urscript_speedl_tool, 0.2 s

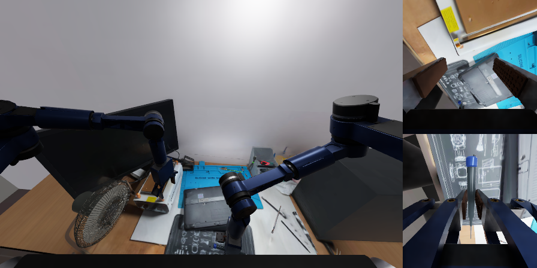R 109 666 163, 0 100 1, 21 -1 98, 13. L -151 559 347, 0 100 0, 47 0 88, 74. Base. Camera 730, 1 57 82, 100 -1 0

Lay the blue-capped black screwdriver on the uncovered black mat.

speedl(in_tool([0.040, -0.045, 0.112, 0.02, -0.01, -0.32]), a=5) # right
rq_move(255) # right
speedl(in_tool([0.000, 0.000, 0.000, 0.00, 0.00, 0.00]), a=5) # left
rq_move(0) # left
set_base([0.000, 0.000, 0.00])
